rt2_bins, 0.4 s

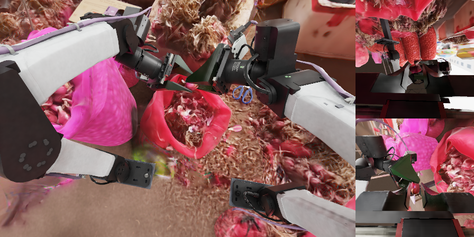R 277 30 473, 26 87 -43, 4 -45 -89, 29. L 273 44 464, -5 -77 -64, 97 -20 17, 39. Camera 59 4 871, 26 13 -96, 17 -98 -8

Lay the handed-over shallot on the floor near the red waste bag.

0 126 123 131 128 128 128 255 129 131 131 133 127 130 101
